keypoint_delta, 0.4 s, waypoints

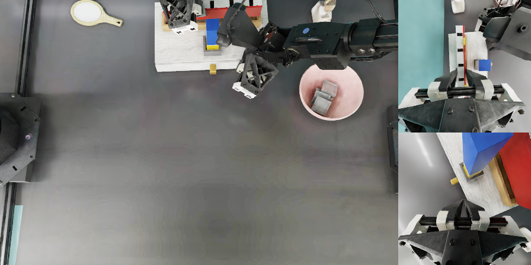R 68 771 333, -39 90 18, 41 0 91, 0. L -17 694 437, 44 89 15, 3 15 -99, 22. Camera 804, -3 97 24, 100 4 0

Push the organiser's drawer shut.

R502470468502500499502500499 L499505503499499511500504484
